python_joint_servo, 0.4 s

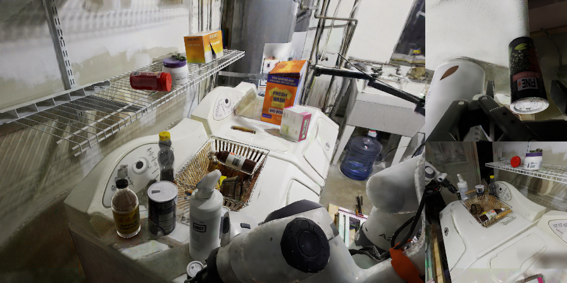R joints -45 -32 95 -142 -1 156 71, 417 344 70, 55 -16 -82, 26 97 -2, 67. Camera 270 648 634, 34 -78 -52, -91 -42 5
arm.servo_j([-0.790, -0.559, 1.661, -2.474, -0.020, 2.731, 1.231])
arm.gripper.move(0.067)

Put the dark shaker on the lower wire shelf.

arm.servo_j([-0.849, -0.557, 1.711, -2.474, -0.022, 2.785, 1.229])
arm.gripper.move(0.063)
